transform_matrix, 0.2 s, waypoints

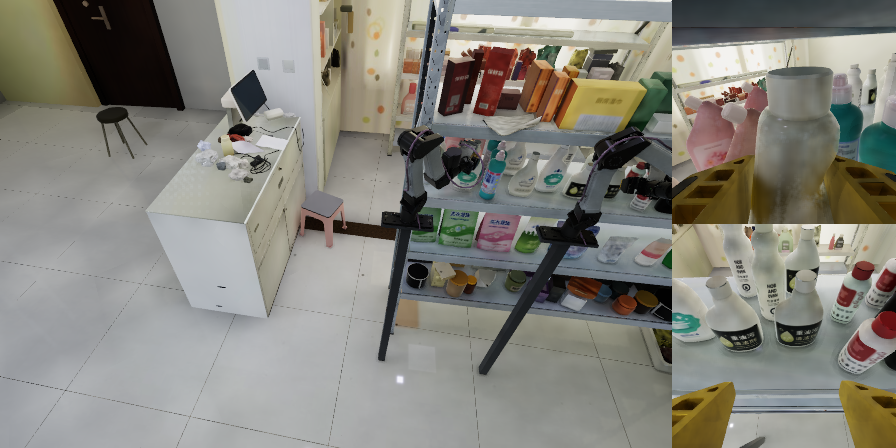R 136 -531 181, 86 0 -51, 0 -100 0, 73. L 252 69 194, 81 -59 6, -58 -81 -10, 46. Camera -1119 448 1031, 72 10 -69, 14 -99 0
right matrix: 0.507 0.002 0.862 0.136 -0.001 -1.000 0.003 -0.531 0.862 -0.002 -0.507 0.181; gripper: 0.073
left matrix: -0.105 -0.580 0.808 0.252 -0.050 -0.808 -0.587 0.069 0.993 -0.102 0.055 0.194; gripper: 0.046

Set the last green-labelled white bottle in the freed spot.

right matrix: 0.508 0.002 0.862 0.136 -0.001 -1.000 0.004 -0.531 0.862 -0.003 -0.508 0.180; gripper: 0.074
left matrix: -0.086 -0.521 0.849 0.241 -0.159 -0.834 -0.528 0.080 0.984 -0.180 -0.011 0.176; gripper: 0.029
